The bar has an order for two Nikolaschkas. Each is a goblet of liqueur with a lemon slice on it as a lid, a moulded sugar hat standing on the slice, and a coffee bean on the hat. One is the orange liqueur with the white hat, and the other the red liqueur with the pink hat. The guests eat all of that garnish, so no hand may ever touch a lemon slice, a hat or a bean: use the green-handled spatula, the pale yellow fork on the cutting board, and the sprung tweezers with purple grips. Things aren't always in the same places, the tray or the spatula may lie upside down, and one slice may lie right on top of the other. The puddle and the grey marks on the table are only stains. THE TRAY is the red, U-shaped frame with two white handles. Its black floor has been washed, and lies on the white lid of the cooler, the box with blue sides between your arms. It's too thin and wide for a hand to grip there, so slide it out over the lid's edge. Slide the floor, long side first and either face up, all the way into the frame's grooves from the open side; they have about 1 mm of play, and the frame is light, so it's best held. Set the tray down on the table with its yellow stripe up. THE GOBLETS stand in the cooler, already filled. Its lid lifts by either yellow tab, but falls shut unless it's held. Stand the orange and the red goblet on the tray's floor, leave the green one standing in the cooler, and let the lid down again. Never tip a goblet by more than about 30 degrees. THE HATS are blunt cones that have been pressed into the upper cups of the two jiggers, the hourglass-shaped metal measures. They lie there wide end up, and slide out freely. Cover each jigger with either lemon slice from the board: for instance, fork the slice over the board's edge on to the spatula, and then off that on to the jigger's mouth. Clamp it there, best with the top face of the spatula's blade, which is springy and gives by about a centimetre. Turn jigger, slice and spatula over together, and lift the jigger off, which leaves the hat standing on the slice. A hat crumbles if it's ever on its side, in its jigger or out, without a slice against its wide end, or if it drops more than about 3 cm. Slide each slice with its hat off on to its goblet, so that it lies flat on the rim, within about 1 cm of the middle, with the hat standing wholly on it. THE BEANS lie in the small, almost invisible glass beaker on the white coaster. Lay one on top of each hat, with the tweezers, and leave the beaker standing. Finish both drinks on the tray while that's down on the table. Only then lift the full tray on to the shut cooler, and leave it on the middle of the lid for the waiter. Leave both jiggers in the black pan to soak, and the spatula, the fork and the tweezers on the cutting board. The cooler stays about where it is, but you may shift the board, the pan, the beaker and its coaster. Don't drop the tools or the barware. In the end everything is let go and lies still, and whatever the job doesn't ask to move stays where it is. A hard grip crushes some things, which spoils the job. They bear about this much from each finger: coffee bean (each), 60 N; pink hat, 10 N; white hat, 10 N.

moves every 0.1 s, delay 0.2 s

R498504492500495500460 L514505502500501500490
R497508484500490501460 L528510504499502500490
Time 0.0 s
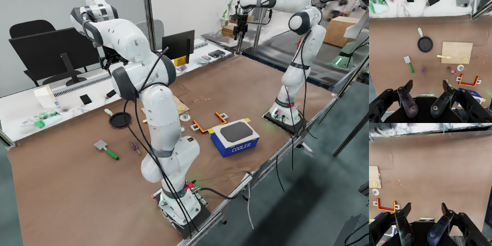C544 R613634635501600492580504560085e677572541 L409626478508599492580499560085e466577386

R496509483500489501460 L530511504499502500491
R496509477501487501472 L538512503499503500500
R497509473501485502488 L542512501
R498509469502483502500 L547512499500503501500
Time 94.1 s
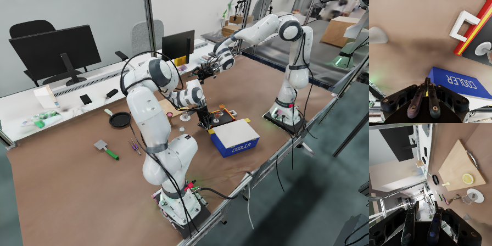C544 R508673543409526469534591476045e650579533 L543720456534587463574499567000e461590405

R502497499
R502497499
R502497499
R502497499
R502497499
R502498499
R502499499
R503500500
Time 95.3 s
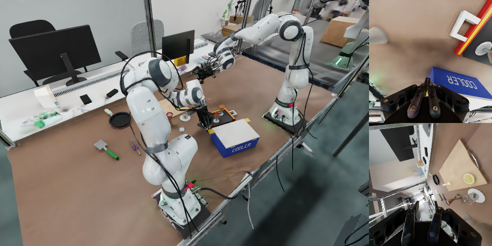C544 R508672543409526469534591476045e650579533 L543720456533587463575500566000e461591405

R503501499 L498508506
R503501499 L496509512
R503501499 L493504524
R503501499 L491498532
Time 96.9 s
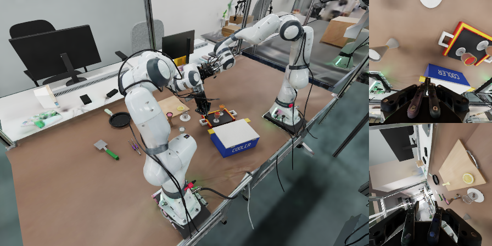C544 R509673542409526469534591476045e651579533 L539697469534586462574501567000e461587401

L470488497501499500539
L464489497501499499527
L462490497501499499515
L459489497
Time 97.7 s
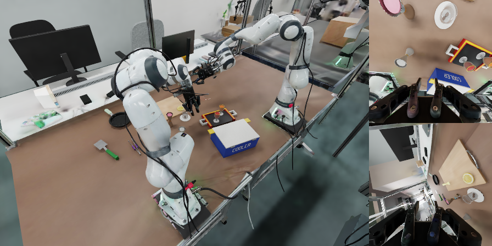C544 R509672542409526469534591476045e651579533 L518693471534586463572501569040e458583394

L469488498e516484481
L467488499503499501500
L464488500
L458487500
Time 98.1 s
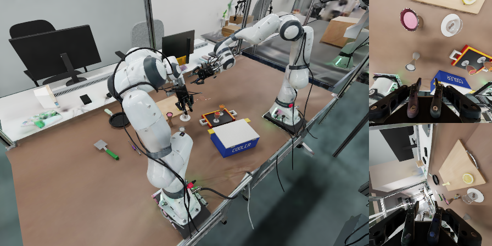C544 R509673543409526469534591476045e651579533 L507691472534587464571501570040e457582391

L467488499
L465489499502499500500
L463489499
L457489499
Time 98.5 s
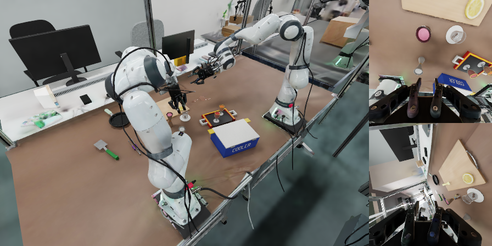C544 R509673543409526469534591476045e651579533 L496689473534587465570501571040e457581388

L466490498502500501500
L464492497503500502500
L461493494503501502500
L454493492502501503500
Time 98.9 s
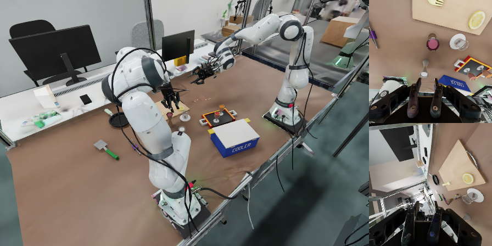C544 R509673543409526469534591476045e651579533 L485687473536587466568500573040e455581386

L463493493502502503500
L462494491502501503500
L461496489502502502500
L455497486502501503500
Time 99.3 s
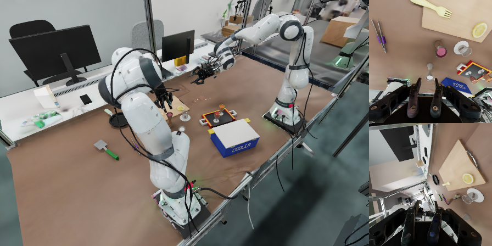C544 R509673543409526469534591476045e651579533 L474687472536587467567500574040e453581384

L464496488502502502500e513490490
L464497485502501502500
L463498482502501503500
L459498479502501503500
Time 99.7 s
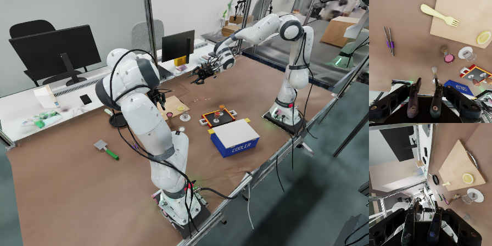C544 R509673543409526469534591476045e651579533 L462688469536588468566500575040e452581382

L468497481502502503500
L467500477502502502500
L467503474502502502500
L463506470502501503500
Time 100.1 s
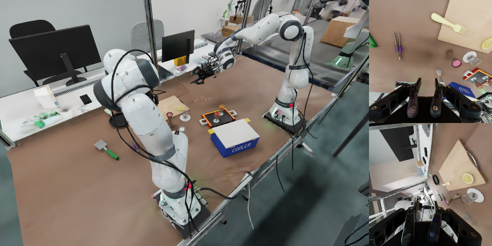C544 R509673543409526469534591476045e651579533 L451688465536588469565500576040e451580380

L471505474502501503500
L471506472502501503500
L470508470502502504500
L466510467502502504500
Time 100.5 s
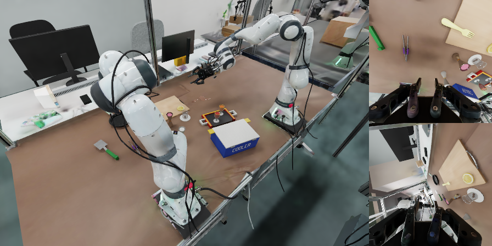C544 R509673543409526469534591476045e651579533 L442689459537588470563499577040e450580377

L474508473502502504500
L473509473503501504500
L471510472503501504500
L466511468503501504500
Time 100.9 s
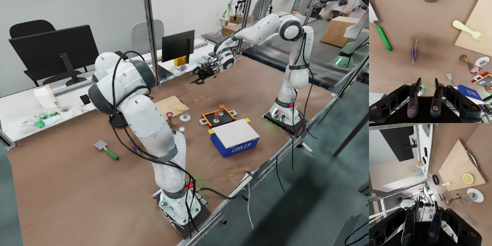C544 R509673543409526469534591476045e651579533 L433692452537588470563500578040e450579374

L473508474503501504500e519489494
L472509473503501504500e518490494
L471509472503501504500
L468510469503501504500
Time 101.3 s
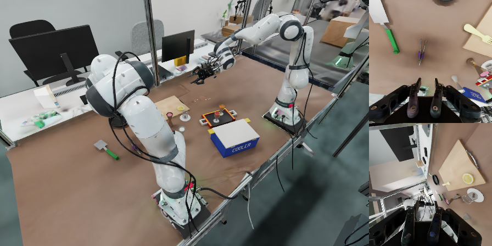C544 R509673543409526469534591476045e651579533 L424695444538588471561500579040e449579372

L475507475503502504500
L474507474503502504500
L472508473503502504500
L468510470503501504500
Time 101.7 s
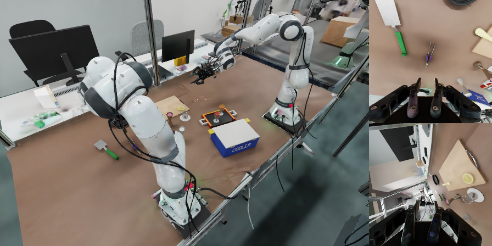C544 R509673543409526469534591476045e651579533 L416698437537588472560500580040e448579370

L475508476504501503500
L475511475504501503500
L474515474503501503500
L471519472503501503500
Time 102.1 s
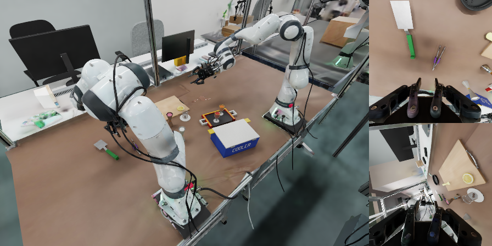C544 R509673543409526469534591476045e651579533 L407700430536589473559501581040e447579368

L479516479503502502500
L483524482504502501500
L486530484504502500500
L488533485504502500500
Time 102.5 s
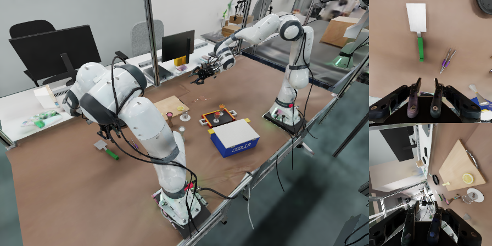C544 R509673543409526469534591476045e651579533 L399704422535590472558502581040e444580366

L489532486504502500500
L492529489504502500500
L495524492504502500500
L497519495503502501500
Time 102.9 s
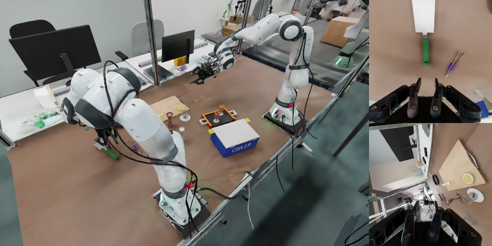C544 R509673543409526469534591476045e651579533 L395713417535590473558502581040e440583365

L498516496503503501500e500500502
L499513497503502501500
L499512497503503501500
L499512498503503502500
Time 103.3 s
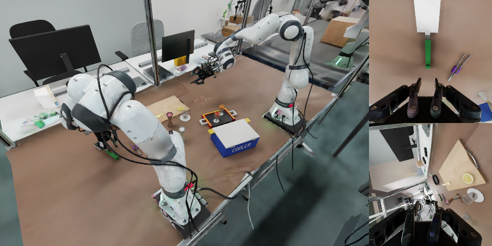C544 R509673543409526469534591476045e651579533 L395717415536590473558501582040e437585364

L499512498503503502500
L500511498503503501500
L500508499503502501500
L500506500503502501500
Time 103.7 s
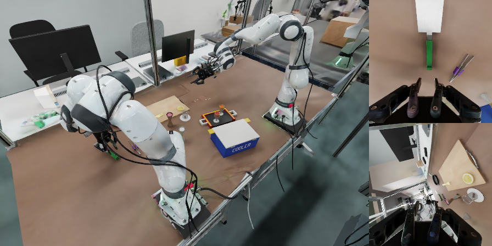C544 R509673543409526469534591476045e651579533 L394720414535590473558501582040e437586365

L500504501503503502500
L500503501503503502500
L500503501503503502500
L500503501502503501500
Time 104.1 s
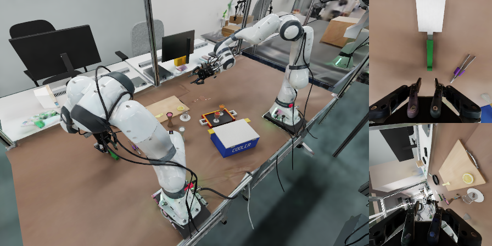C544 R509673543409526469534591476045e651579533 L394720414536590474558501582040e436586365

L501503501502503501500
L501503501502503501500
L501503501502503501500
L500503500502502501500
L500503500503502501500
L500502500502502501500
L501502500502502501500
L501502501502502501500
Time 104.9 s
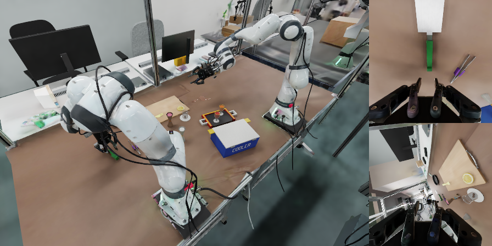C544 R509673543409526469534591476045e651579533 L394721414535590474558501581040e436586365

L501502501502502501500
L500501501502502501500
L500501500502502501500
hold
L501512500502502501500
L501522501503502501500
L502521501503502501500
L503525501
L502524502
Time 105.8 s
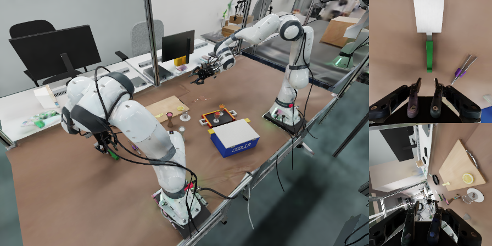C544 R509673543409526469534591476045e651579533 L394724414535590474559501581040e435587365

L501523502
L501519502
L501516502
L500513503
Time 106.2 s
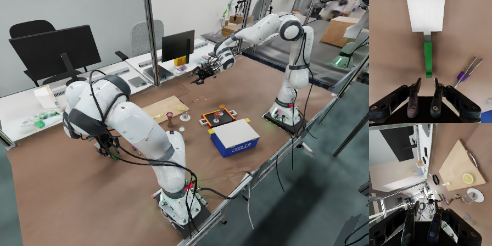C544 R509672543409526469534591476045e651579533 L395731414535590474560499580040e432590365

L499511503
L499509503501499503500
L499509503501499503500
L499510502
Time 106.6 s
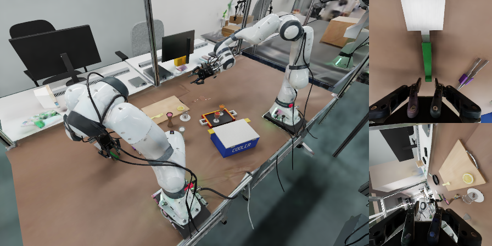C544 R509673543409526469534591476045e651579533 L395734414535590475561499579040e430592365

L500509502
L500507502
L500505502
L500503502
